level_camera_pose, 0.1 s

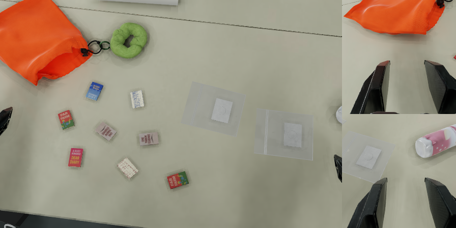R 282 632 175, -17 56 81, 98 -2 22, 38. L -282 623 258, 20 55 81, 94 12 -31, 37. Camera 689, 0 93 36, 100 0 0
R570658294483556581598498522038 L430656315520555581594512469037

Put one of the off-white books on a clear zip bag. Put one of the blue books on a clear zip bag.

R566654294480568570596498529037 L434652314525567570590510458036
